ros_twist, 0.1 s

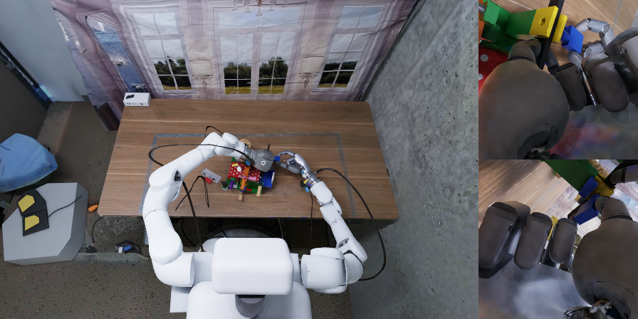R 574 -165 102, 15 96 -25, -96 20 21, 27, tips -65 -142 233, -62 -177 233, -26 -135 139, -12 -143 129, 5 -151 122. L 554 -102 102, 64 -22 -74, -26 -96 7, 6, tips -63 160 215, -63 174 215, -32 147 125, -13 153 117, 9 153 118. Camera -107 31 1335, 48 0 -88, 1 -100 1

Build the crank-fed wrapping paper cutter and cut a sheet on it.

right_twist: {linear: {x: -0.012, y: 0.016, z: 0.000}, angular: {x: 0.02, y: 0.00, z: 0.07}}
right_gripper: {position: 0.001}
right_thumb: {thumb_x: 0.000, thumb_y: 0.000, thumb_z: 0.000}
right_index: {index_x: 0.000, index_y: 0.000, index_z: 0.000}
right_middle: {middle_x: 0.000, middle_y: 0.000, middle_z: 0.000}
right_ring: {ring_x: 0.000, ring_y: 0.000, ring_z: 0.000}
right_little: {little_x: 0.000, little_y: 0.000, little_z: 0.000}
left_twist: {linear: {x: 0.000, y: 0.000, z: 0.000}, angular: {x: 0.00, y: 0.00, z: 0.00}}
left_gripper: {position: 0.000}
left_thumb: {thumb_x: 0.000, thumb_y: 0.000, thumb_z: 0.000}
left_index: {index_x: 0.000, index_y: 0.000, index_z: 0.000}
left_middle: {middle_x: 0.000, middle_y: 0.000, middle_z: 0.000}
left_ring: {ring_x: 0.000, ring_y: 0.000, ring_z: 0.000}
left_little: {little_x: 0.000, little_y: 0.000, little_z: 0.000}
